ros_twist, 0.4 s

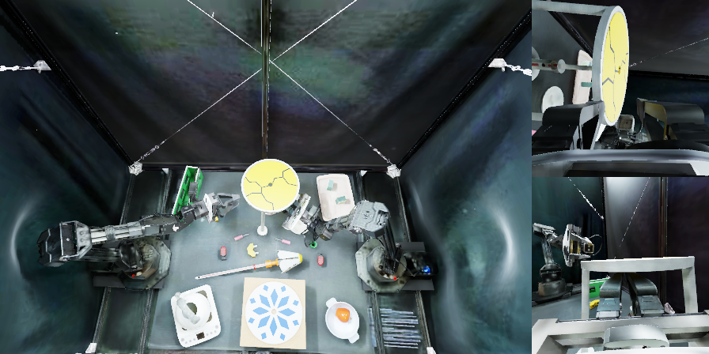R 215 -50 202, 45 77 46, 86 -50 0, 0. L 176 96 263, 50 -84 -22, 13 -18 98, 32. Camera -204 -2 1250, 43 0 -90, 1 -100 1

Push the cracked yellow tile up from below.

right_twist: {linear: {x: 0.038, y: 0.066, z: 0.020}, angular: {x: 0.22, y: -0.12, z: 0.01}}
right_gripper: {position: 0.000}
left_twist: {linear: {x: -0.001, y: -0.001, z: 0.001}, angular: {x: 0.00, y: 0.00, z: 0.00}}
left_gripper: {position: 0.032}
